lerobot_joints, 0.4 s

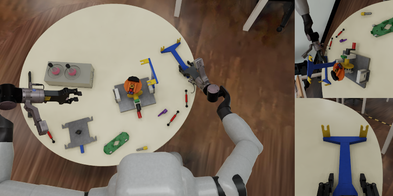R joints 36 39 -56 -55 55 -6 11, 640 -266 19, 86 37 -35, 39 -92 0, 51. L joints -64 75 57 -82 -27 -66 -73, 419 276 281, 11 -77 -63, -24 59 -77, 36. Camera 63 -4 1176, 33 -2 -94, -11 -99 -2
{"right_j1.pos": 36.0, "right_j2.pos": 38.9, "right_j3.pos": -55.6, "right_j4.pos": -55.4, "right_j5.pos": 54.7, "right_j6.pos": -6.1, "right_j7.pos": 10.9, "right_grip.pos": 72, "left_j1.pos": -64.2, "left_j2.pos": 74.9, "left_j3.pos": 57.2, "left_j4.pos": -82.3, "left_j5.pos": -26.8, "left_j6.pos": -65.6, "left_j7.pos": -73.1, "left_grip.pos": 52}

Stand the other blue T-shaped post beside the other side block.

{"right_j1.pos": 40.5, "right_j2.pos": 31.8, "right_j3.pos": -56.6, "right_j4.pos": -44.8, "right_j5.pos": 53.3, "right_j6.pos": -7.4, "right_j7.pos": 13.6, "right_grip.pos": 72, "left_j1.pos": -64.2, "left_j2.pos": 74.9, "left_j3.pos": 57.2, "left_j4.pos": -82.3, "left_j5.pos": -26.8, "left_j6.pos": -65.6, "left_j7.pos": -73.1, "left_grip.pos": 52}
